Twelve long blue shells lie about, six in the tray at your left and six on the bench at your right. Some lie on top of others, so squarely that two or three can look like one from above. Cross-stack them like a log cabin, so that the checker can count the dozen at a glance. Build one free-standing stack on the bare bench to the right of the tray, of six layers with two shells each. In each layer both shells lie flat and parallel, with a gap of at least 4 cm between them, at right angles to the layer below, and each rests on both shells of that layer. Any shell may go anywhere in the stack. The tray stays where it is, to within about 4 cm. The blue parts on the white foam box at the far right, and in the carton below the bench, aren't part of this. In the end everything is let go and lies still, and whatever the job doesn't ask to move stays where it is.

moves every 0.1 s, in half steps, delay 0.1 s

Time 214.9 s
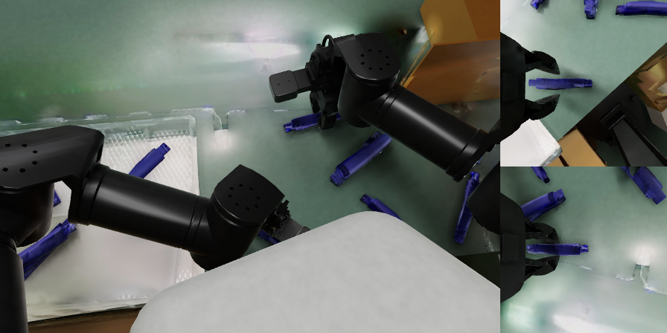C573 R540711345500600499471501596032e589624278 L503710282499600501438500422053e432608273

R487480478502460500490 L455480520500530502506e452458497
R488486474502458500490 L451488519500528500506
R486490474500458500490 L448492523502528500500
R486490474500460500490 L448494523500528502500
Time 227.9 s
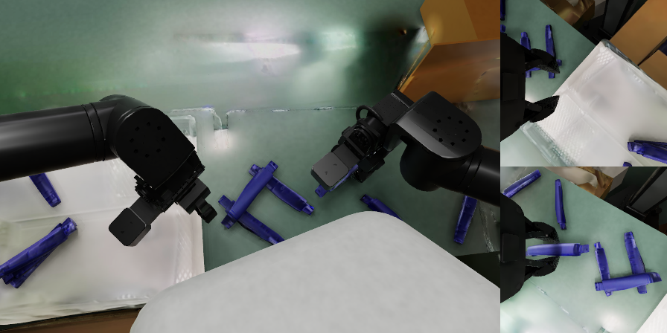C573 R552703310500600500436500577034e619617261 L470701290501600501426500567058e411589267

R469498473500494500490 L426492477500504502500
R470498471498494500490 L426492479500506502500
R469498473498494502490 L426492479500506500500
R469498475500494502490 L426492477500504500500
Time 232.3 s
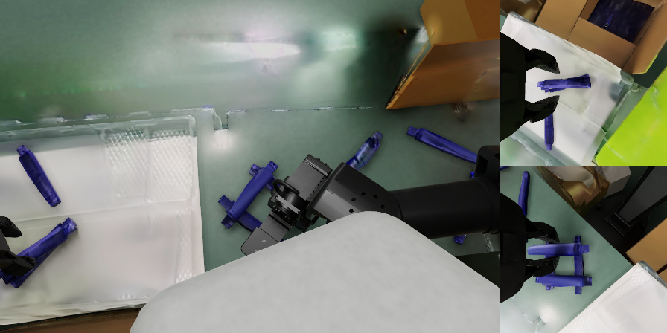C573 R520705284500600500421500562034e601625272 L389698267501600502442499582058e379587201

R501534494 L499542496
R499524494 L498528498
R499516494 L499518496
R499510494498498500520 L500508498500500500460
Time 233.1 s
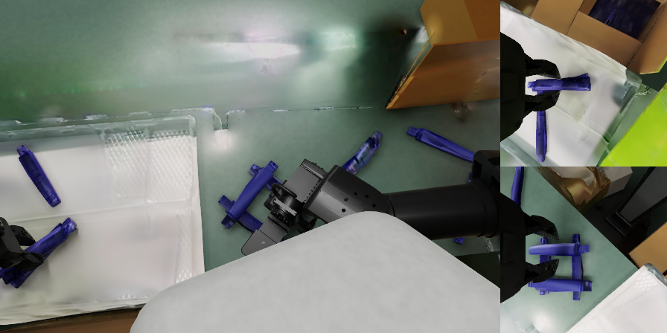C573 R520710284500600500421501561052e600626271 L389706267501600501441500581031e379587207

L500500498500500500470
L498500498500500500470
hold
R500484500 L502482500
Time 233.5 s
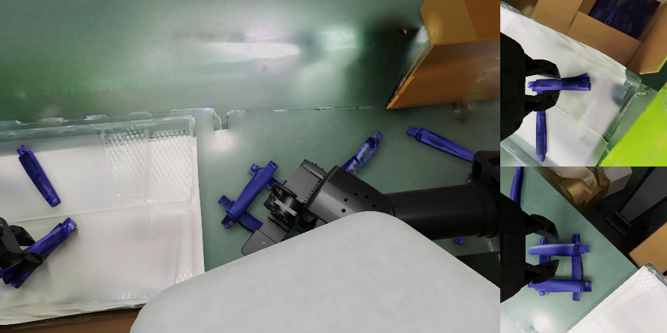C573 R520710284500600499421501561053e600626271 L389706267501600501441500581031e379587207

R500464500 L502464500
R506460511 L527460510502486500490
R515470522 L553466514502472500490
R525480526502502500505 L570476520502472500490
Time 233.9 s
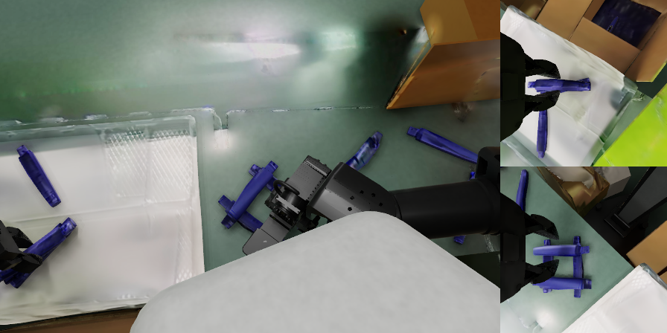C573 R521705284500600499421501561053e602624271 L392701266502600500435501576031e379586206

R527484526502504500505 L568484522502472502490
R528490528 L566490520502472502490
R528492528 L564494517502470502490
R528492530502504500500 L566498516500470500490
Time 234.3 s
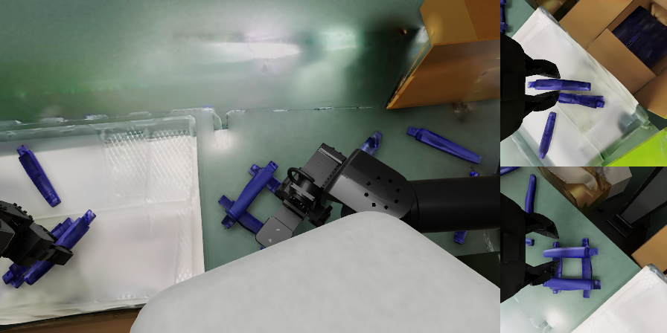C573 R527703288500600499421501562057e607621270 L407698268501600501420500560031e379583218

R528494530 L566498516500470500490
R530496531 L566500516500470500490
R532496531500504500500 L569500514500470500490
R530494533 L569500512502470502490
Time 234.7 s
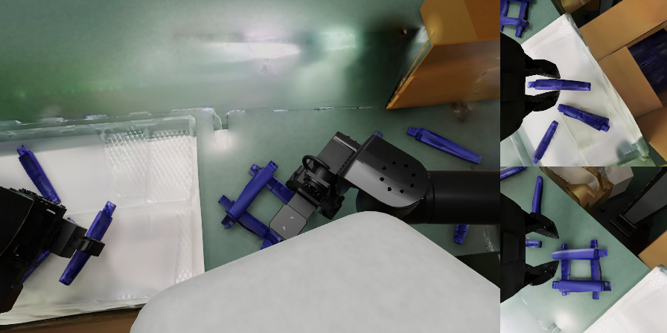C573 R532703293500600499423501563057e611618269 L422698270501600501408501540031e381583227

R528494532 L569500510502470500490
R530496531502504500500 L574500507500470498490
R530496531 L572500508500470500490
R530496531 L574500509500470500490
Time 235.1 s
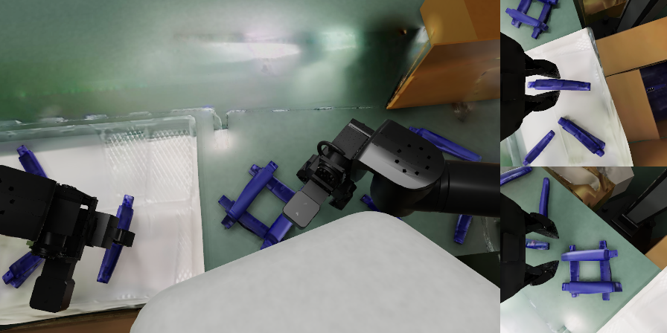C573 R538703297500600498424501565057e614615268 L436698273500600502401500517031e384585233

R530494531502504500500 L576500507500470500490
R532494531 L576498507500472498490
R530496531 L578498507500472498490
R530496531502504500500 L576498509500470498490e528512546
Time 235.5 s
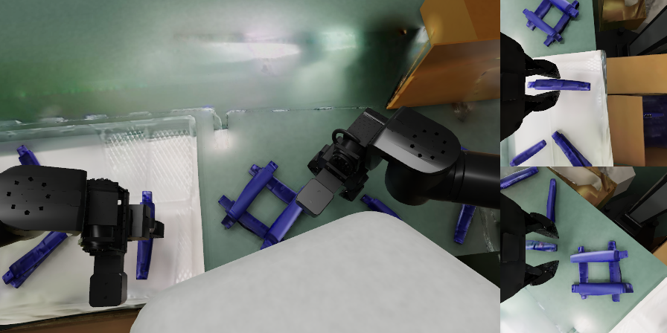C573 R544703302500600499425501566057e618613267 L450698275499600502400500494031e387588240

R530496531 L578498507500470498490e531514549
R530494531 L574498505500472500490
R530494531502504498500 L576498503498470500490
R530494531 L578498505500470498490
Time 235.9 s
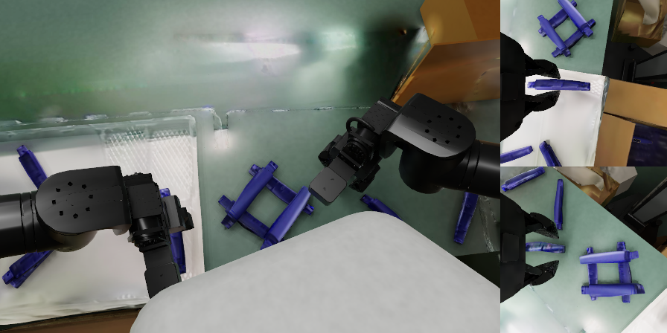C573 R549702307500600499426501567057e620610266 L464698277499600501404499471031e393592249

R530496531 L580498507500470498490
R532496531500504500500 L580498505500472498490
R532494531 L582496508500472498490
R530494531 L580496505500470498490
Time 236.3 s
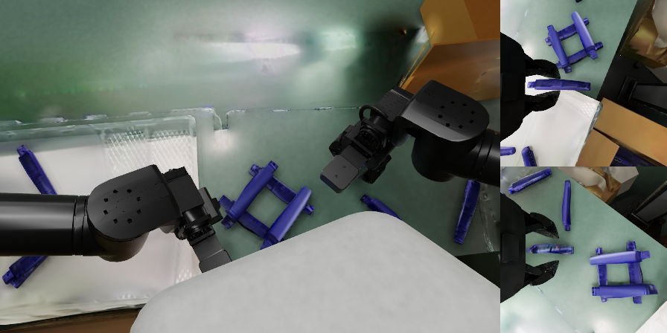C573 R555702312500600498427501569057e621608265 L479698279499600501413500450031e403599258

R530496531502504500500 L580496507500470498490
R519496521 L550498503500482498490
R516496518 L544500504500486498490
R516496518 L541500508500482500490
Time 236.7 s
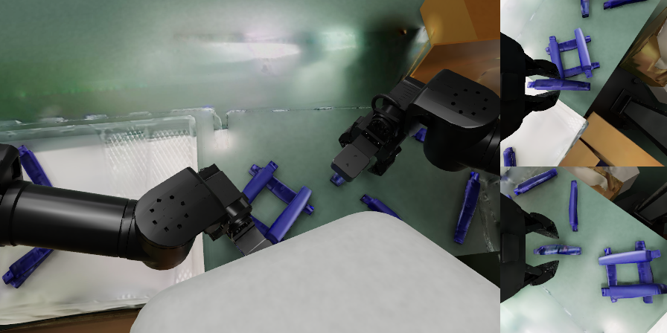C573 R560702316500600499428501570057e622607265 L491697280499600501424500436031e413606264

R519496521 L548498507500484500490
R512496516 L532498505500488500490
R508500511 L526502504500490498490
R507502509 L522506503500488498490
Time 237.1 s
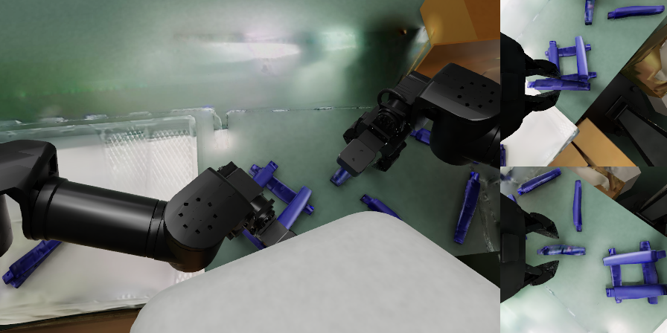C573 R562703318500600499428501570057e623606265 L497698281499600501431500428031e421610267

R507502509502502500500 L520506503500490500490
R505502507 L518506503500492500490
R505502505 L516504504500494500490
R506504503 L512504504500494500490
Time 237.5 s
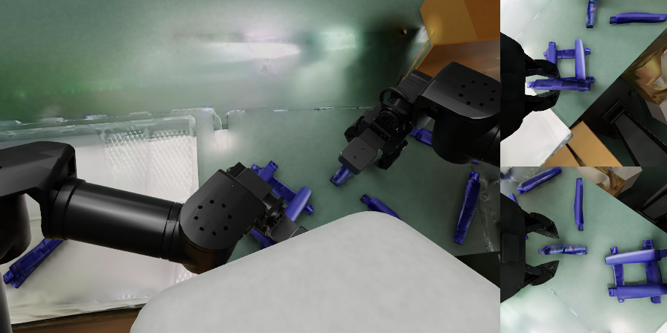C573 R563703319500600500429500570057e623606265 L501699281499600501435500424031e425612268

R506504503 L512502504500494498490
R506504503 L512502504500494498490
R504504503 L512502504502494500490
L508500503
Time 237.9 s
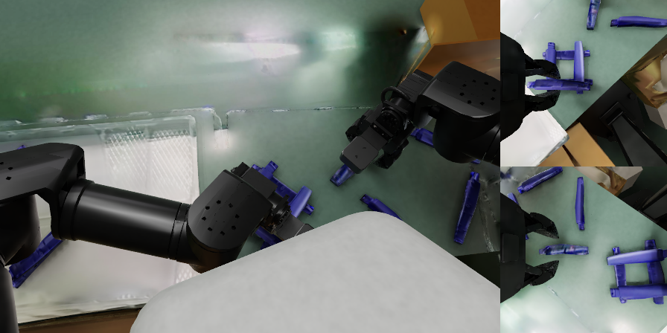C573 R564704320500600500429500571057e623606265 L503700281499600501439500421031e427614268

hold
hold
hold
R500522498 L500514502
R501544496 L500528500
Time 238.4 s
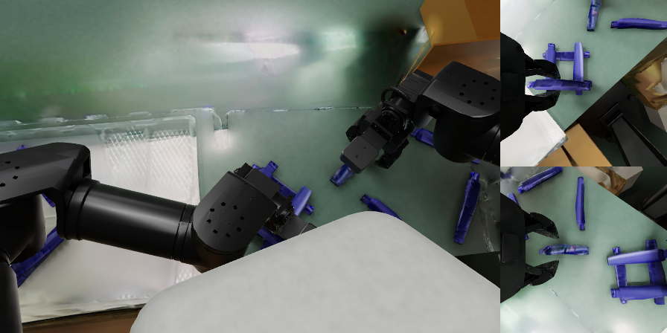C573 R564704320500600500429500570057e622607265 L503700282499600501439500421031e428614268

R501550492 L500534498
R501544494 L500530498
R502530498 L500520500
R502520498 L500512500
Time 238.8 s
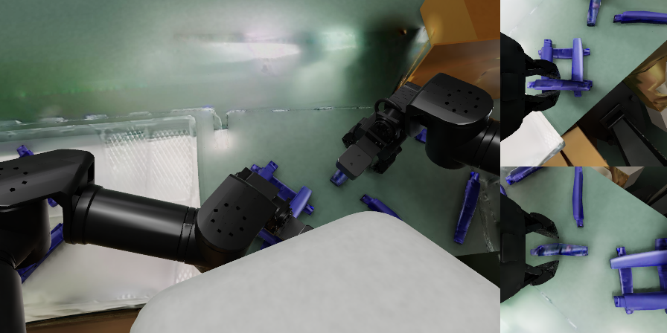C573 R564713319500600500429500570057e620610266 L503706282498600501439500420031e429617267

R500508500498498500460 L502504500500500498520
R500502500498498500460 L502502500500500500520
R502498502500500500460 L502500500500500500518
R502498502500500500464 L502498500500500500508
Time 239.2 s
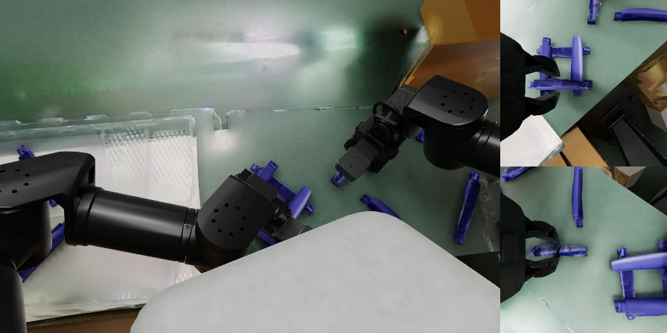C573 R564715319500600499428501570037e620611266 L503707281499600501440500420045e429618267

R502498502500500500464
R500498502500500500464
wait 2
R500480500 L500482502
R500462500 L500464502
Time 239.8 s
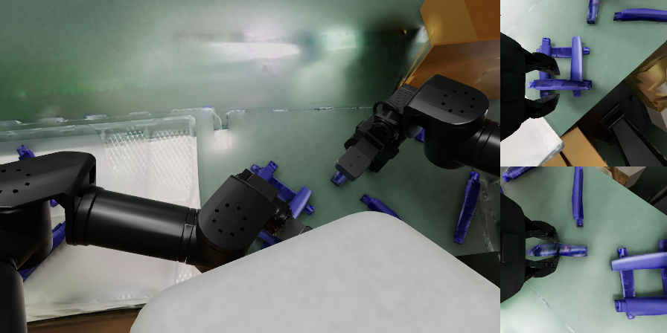C573 R564714319500600499428501570037e620610266 L503706281498600501440500420049e428617267

R488460500502488500490 L474460498500514498500
R480470497502476500490 L450466495500526498500
R473480492502470500490 L426482493500528502509
R473484490502472500490 L424492493500528502509
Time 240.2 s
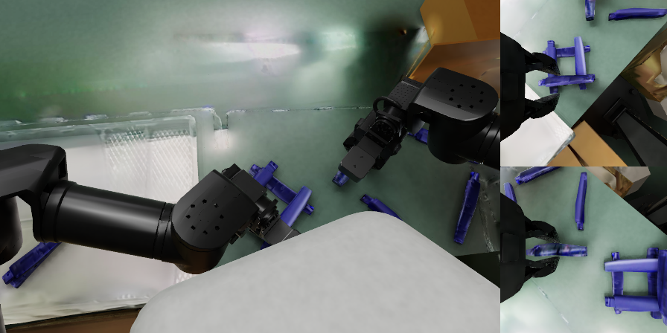C573 R562708318500600499421501562037e621608266 L497699281499600501430500428050e420611266

R469488490500470500490 L422498493500528500507
R467490489500470500490 L422498493500528500500
R469492491500472500490e487510508 L420498493500528502500
R469492490500470500490e487510508 L422498493502528502500
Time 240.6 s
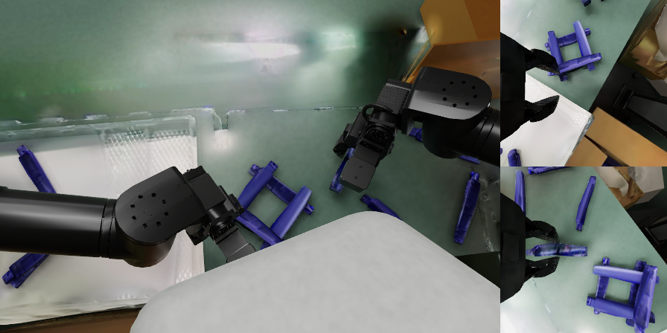C573 R556706316500600499410501544037e619608268 L483699279500600501417500445057e406602260

R467494489500472500490 L422500493502528500500
R469494490500472500490 L423500489500528500500e451452459
R469494490500470500490 L420500493500528502500e457454460
R471494490500470500490 L420498495500528502500
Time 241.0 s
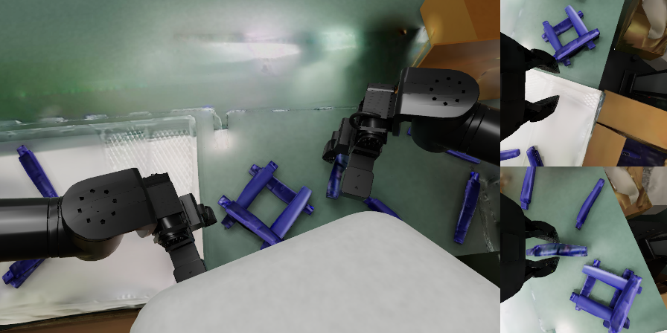C573 R549704313500600499402501521037e616609271 L467698276500600502406501467057e394593250

R469494490502472500490 L420500495500528502500
R469494491502472500490 L420500495500526502500
R467494489500470500490 L422500495500526502500
R467494491500470500490 L422498495500528502500
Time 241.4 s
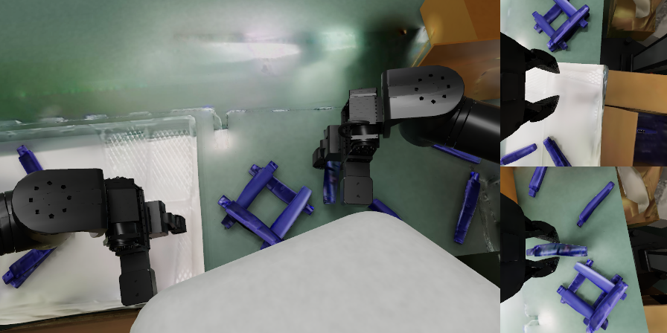C573 R544703311501600499400501503037e613609274 L454698275500600501401501485057e388587243

R469494491500470500490 L422498493500528502500
R467494489500472500490 L422498493500526500500
R467494491502472502490 L422500493500526500500
R467494489502470502490 L422498493500526502500
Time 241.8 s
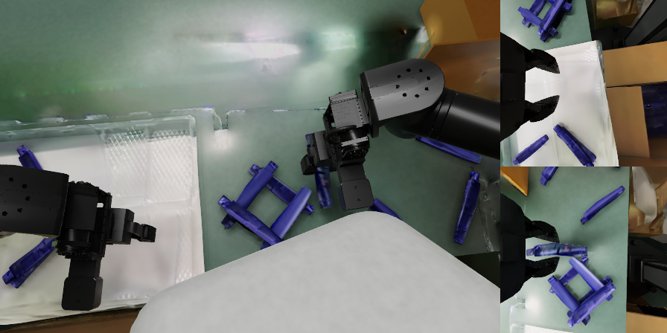C573 R538702309501600499402501482037e608609278 L439698273501600501400500507057e384584235

R469494490500470500490 L424498493500528502500
R467494489500470500490 L424498493500528500500
R467494491500472500490e467508516 L424498491500526500500
R469494491500472500490e468508514 L424498491500526500500
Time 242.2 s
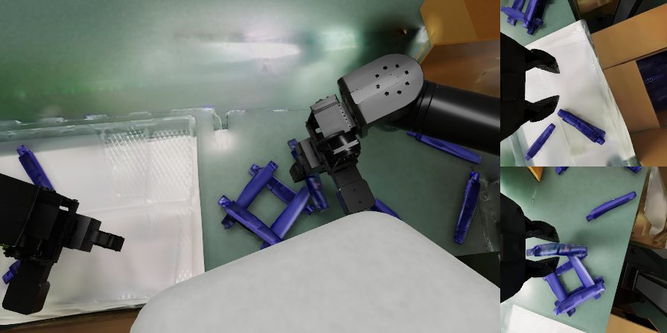C573 R533701306501600500408500461037e602609281 L424697271501600502404500528057e382582228

R467496491500472500490 L426496491500528500500
R467496489500470500490 L426496493500528502500
R465494489500470500490 L430496492500526500500
R467494489500472502490 L435496491500526500500
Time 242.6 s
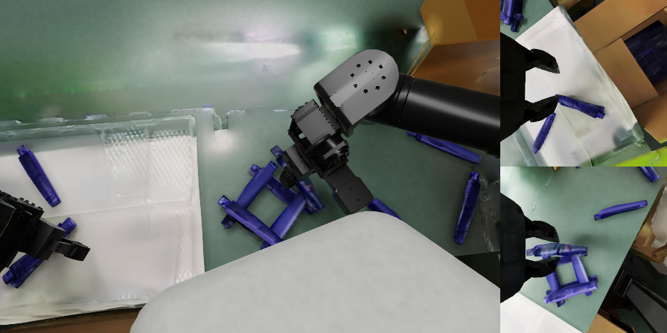C573 R527700304501600500418501443037e596609284 L409697270500600502412500548057e380582220

R480496495502484502490 L459498490498514500500
R484498496502486500490 L467498489498512500500
R481498491500482500490 L461500492500518500500
R477498493500482500490 L461500488500516500500
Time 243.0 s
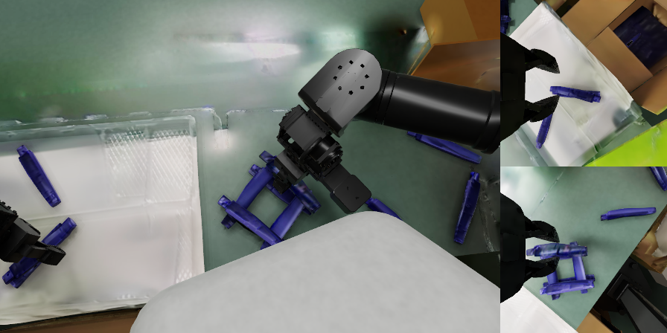C573 R523699302500600500426500432037e591609286 L399696269500600502420499559057e379583214

R486500498500490500490 L477502489498510498500
R490502497500490500490 L483504493498508498500
R494506497500490500490 L482508495500508500500
R492506497500490500490 L485508494500508500500
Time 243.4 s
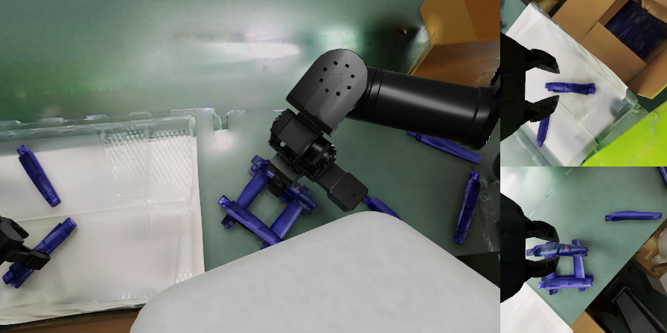C573 R520699302501600500433501426037e588609288 L393697268501600501425500566057e379585208

R494504497500492500490 L489508492498506500500
R494504497 L491508493498504500500
R496504499500496500490 L489508492498504500500
R496504497500494500490 L489508492498504500500
